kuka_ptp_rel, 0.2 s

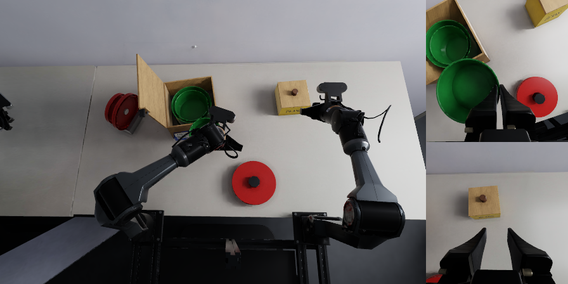R joints -3 87 -60 1 35 -1, 385 -318 198, 55 -2 -83, -4 -100 0, 36. L joints -51 99 -80 15 58 -39, 275 24 206, 36 -10 -93, -33 -94 -3, 4. Camera -1 1 1031, 30 5 -95, 1 -100 -5

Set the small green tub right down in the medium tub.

R: PTP_REL {A1 -1.43, A2 -5.83, A3 3.60, A4 0.09, A5 0.54, A6 -0.22}
R: GRIP(36.6)
L: PTP_REL {A1 4.36, A2 1.70, A3 -4.31, A4 -2.19, A5 1.42, A6 6.50}
L: GRIP(0.0)
